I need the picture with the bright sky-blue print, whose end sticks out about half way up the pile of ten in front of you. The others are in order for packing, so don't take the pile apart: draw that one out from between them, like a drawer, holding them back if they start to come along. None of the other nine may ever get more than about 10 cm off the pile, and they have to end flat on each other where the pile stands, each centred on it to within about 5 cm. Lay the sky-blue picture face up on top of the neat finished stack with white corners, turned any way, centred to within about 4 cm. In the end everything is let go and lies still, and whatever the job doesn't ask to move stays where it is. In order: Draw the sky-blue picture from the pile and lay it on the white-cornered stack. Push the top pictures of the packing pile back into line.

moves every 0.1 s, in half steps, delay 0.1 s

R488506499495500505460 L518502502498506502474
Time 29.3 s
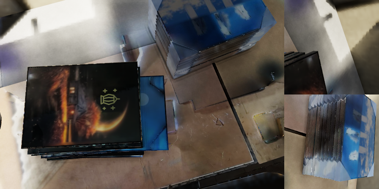C575 R616654292460561569586500551103e598631178 L393655287520559578597499476104e445647192

R476514497493498511460 L534504502495510505474
R452522496487496521460 L564506504493520509478e483490454
R436532494481496528475e524490501 L588510507490528513491e473484442
R416540494475496537490e529492508 L613518502484536516500
R409552489471494541500 L630518506484542518500
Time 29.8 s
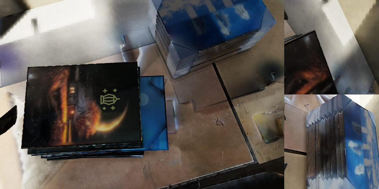C575 R605660291448560561584522551058e600631179 L408656289527565571592504461078e441645186

R402554490471494543500 L638516509484544518500e439474474
R398552492470494545500 L638516509484544518500e420468492
R396550493470494547500 L636516504483546522500
R398550494470494547500e499520538 L636514506485546520500
R398550494470494547500e499520540 L638510511486546518500
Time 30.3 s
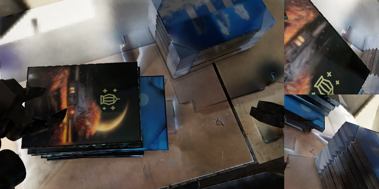C575 R579673288423547543563565542056e600635187 L442661291538579548570509429078e427639187

R402554492468494545500 L635508514486546518500e421462623
R400552494468496545500 L633506518487546521500e435456651
R396550493468496547500 L625504519489544523500
R396548493470494547500e484522550 L626502521489544521500
R398548494470494547500e487518555 L630500526491544521500
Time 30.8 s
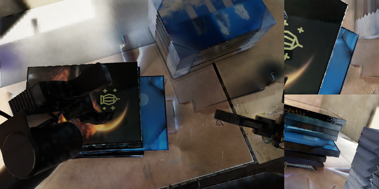C575 R554687285407521529528594520056e596641198 L477666291537591519536505407078e415632217

R418548492473496537500 L616498524492540517500e548454649
R428538495478496534500 L602498522494534513500e551452625
R446524499485496524500 L568494524499522512500
R460518501488498517500 L553494514499516508500
R480508502495500507500e506500517 L527496507500508504500
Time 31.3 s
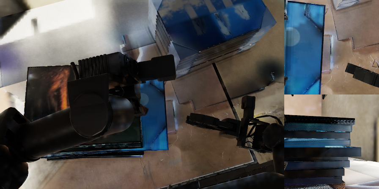C575 R536696284403498524498600501056e592645209 L501667295529596502508500400078e426624247

R492502501e511498505 L510498503e504488515
R502504496 Le497490508
R500504496 L498498504
R500504498
hold
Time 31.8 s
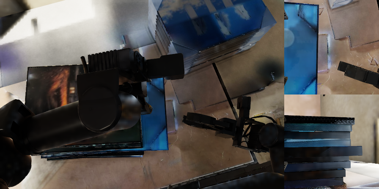C575 R534697284403496524496600500056e593645211 L504667296528596501505500400078e428622250

hold
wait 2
R488502503 L507514495500500502500
R475504505 L515526490500500504500
R452508512 L528550483499500508500
R438510517 L533568480499502512500e537508513
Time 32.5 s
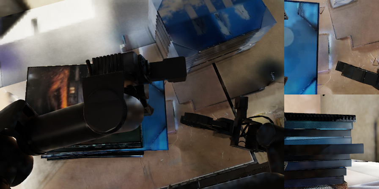C575 R532697284403497524497600500056e592645211 L504669295526597502506500400078e429622250

R429506518e480506518 L521574476496502516500e534502516
R429504518e484504518 L505566489498502518500
R432504514 L492564497500502518500
R429496518 L484564498500500520500
R438494517 L480554496500500516500
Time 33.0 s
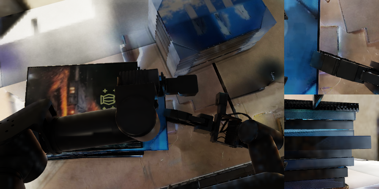C575 R514700288403497524497600500056e585647215 L506688292511599500506500400078e437624253

R446496514e492502517 L482542496499502512500
R458498511500500502485e504500517 L482534498499500508500
R469504504500498500485 L484532498499500508500
R483500504500498500460 L493520495
R492496503500500500460 L498508496
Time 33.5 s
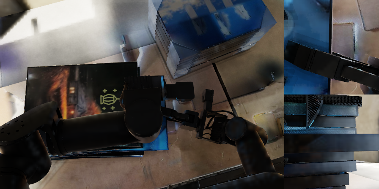C575 R504700291403496524496600500040e582648218 L501697292501600500505500400078e439625252

R498500502500500500465
R496488502500500504480
R498488504500500504480
R498488504500500504480
R498488502
R498490502
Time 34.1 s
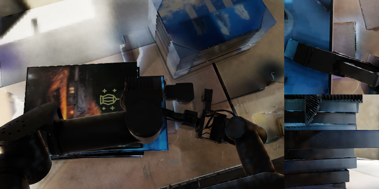C575 R503701291403499523498600500021e581648218 L501698291501600500506500400078e439625252

R498490502
R498490502
R498490502
R498492502
R498492502
R498494502
R516494504
R532494504
R560498505502502500478
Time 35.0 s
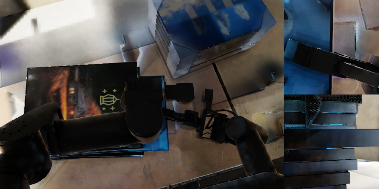C575 R504700291403497523497600499023e583647218 L502698291501600500505500400078e439626252

R580502508502502498477e559488509 L496500502
R592506509500502498476e567484512 L494502503
R592512507500502496475 L492502503
R590514507501502494475 L492502503
R594514507501502494474 L494502501
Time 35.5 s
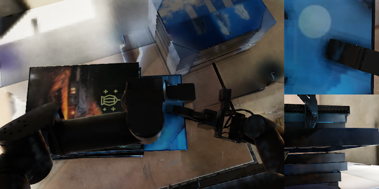C575 R520698291403494523494600499026e593645220 L502698291501600500505500400078e439626252

R500500500500500500490
R500500500500500500472 L500500500
R491494489500498504475
R518508498500500498472 L500498498
R500510502500500496471
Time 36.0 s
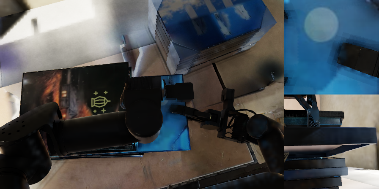C575 R522696291403490523490599499030e595645221 L501698292501600500506500400078e439626252

R500510502500500496471
R500510502
R500510502
R508518503501502490490
R518526502502502484490
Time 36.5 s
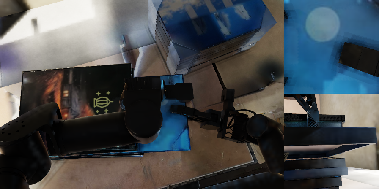C575 R522696291403490523490599499030e595645221 L501698291501600500506500400078e439626252

R528528501502502484490
R538530503502502484472
R540532503500502484473
R540528503499502488474
R542524503501502490475
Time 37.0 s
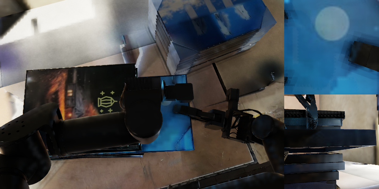C575 R526697291403495523495600500026e597644219 L501698291501600500506500400078e439625252

R546522504501500490475
R542520503501500490475 L498502504
R542520503501500490490 L496502503
R544520503501502492490 L496502503
R548520506501502492490 L496502502
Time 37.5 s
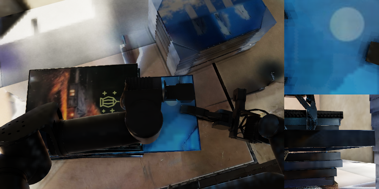C575 R533698291403496523495600500025e600643221 L501698291501600500505500400078e439626252

R542518505501502492490 L496502502
R542518505501500490490
R542518505501500490490
R544518505501500492490
R538518503501500492490
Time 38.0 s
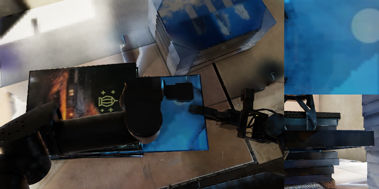C575 R539698291403496523496600500024e603641222 L501698291501600500505500400078e439625252

R538516503501502492490
R542516503501502492490
R546516504501500492490
R540516505501500490490
R538516505501500490490
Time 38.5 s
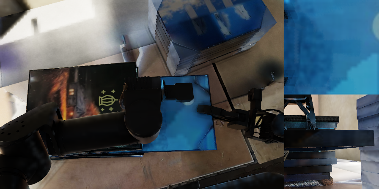C575 R546698292403496524495600500024e606640224 L501698291501600500506500400078e439626252

R542516503501500492490
R546516504501500492490
R538516503501500492490
R536516502501500492490
R540516503501500490490
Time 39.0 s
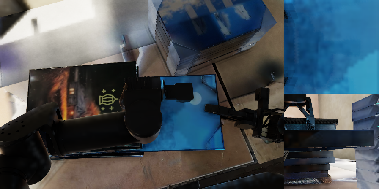C575 R552698292403496524495600500024e608638226 L501698291501600500506500400078e439626252

R544516503501500490490
R544516501499500490490
R542516501499500490490
R544516501501500492490
R544518501501500492490
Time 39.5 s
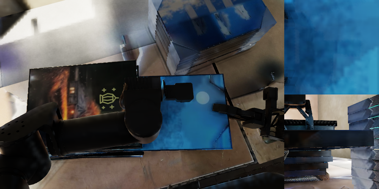C575 R560698293403496524496600500024e611636229 L501698291501600500506500400078e439626252

R542516501499500490490
R534516500499500490490
R536516500501500490490 L504492500
R540516499501500490490 L508484499500500496500
R544516499499498490490 L512478501501500494500
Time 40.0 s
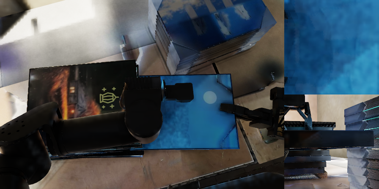C575 R567698293403497524496600500024e612635232 L501697291501600500506499400078e439625252

R542516499499498490490 L512478503501500494500
R534516500499500490490 L507484505
R531518498499500492490 L508478503501500494500
R531518496499498492490e512486520 L508472503501500492500
R531516498499498490490e514486520 L509468505501500490500
